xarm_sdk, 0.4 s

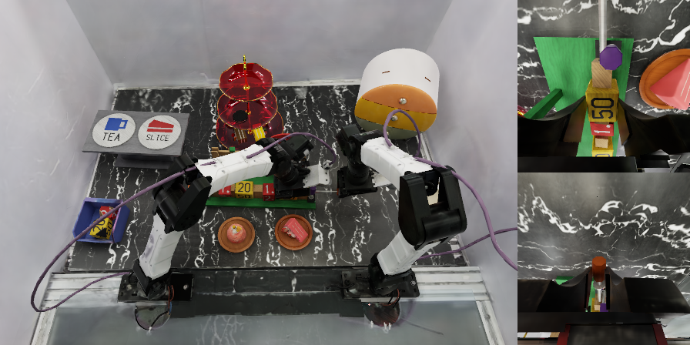R 263 -238 49, 1 -18 -98, -100 3 -2, 20. L 271 -70 49, 7 -38 -92, -100 3 -9, 44. Camera -189 3 940, 51 1 -86, -1 -100 -2
right.set_servo_cartesian([262.9, -237.7, 48.7, -179.1, -10.3, -91.9])
right.set_gripper_position(179)
left.set_servo_cartesian([270.6, -70.4, 49.1, -174.7, -21.9, -93.7])
left.set_gripper_position(393)

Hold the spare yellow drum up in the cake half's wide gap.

right.set_servo_cartesian([264.5, -231.4, 48.2, -178.3, -10.3, -92.0])
right.set_gripper_position(59)
left.set_servo_cartesian([271.9, -70.9, 48.2, -174.5, -21.6, -93.9])
left.set_gripper_position(538)
